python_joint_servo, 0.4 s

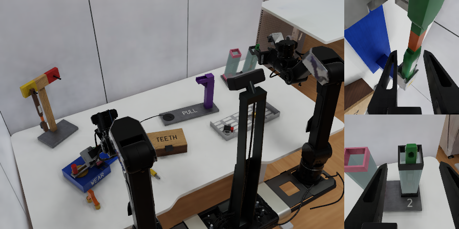R joints -12 96 -41 -49 -1 1, 433 -422 196, 96 -23 -13, -24 -97 -1, 59. L joints -2 90 -38 -16 -7 -107, 367 294 83, 76 -14 -63, 64 24 73, 32. Camera -504 504 922, 68 -36 -65, -48 -88 -1
right.servo_j([-0.209, 1.674, -0.710, -0.862, -0.014, 0.020])
right.gripper.move(0.059)
left.servo_j([-0.038, 1.570, -0.660, -0.277, -0.116, -1.864])
left.gripper.move(0.032)

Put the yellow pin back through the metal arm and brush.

right.gripper.move(0.060)
left.servo_j([-0.019, 1.457, -0.666, -0.147, -0.139, -1.833])
left.gripper.move(0.034)
